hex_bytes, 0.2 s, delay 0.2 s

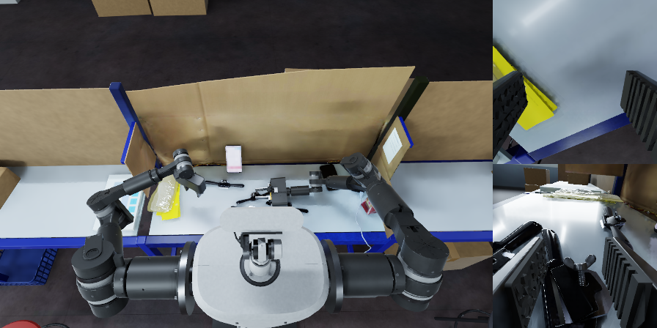R 38 1241 664, -99 12 0, -1 -6 100, 35. L -259 1142 625, 0 100 0, 87 0 -49, 60. Camera 1281, -1 83 56, 100 2 0

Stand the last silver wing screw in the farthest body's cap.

84180179D8008008009478008008008008008003FB
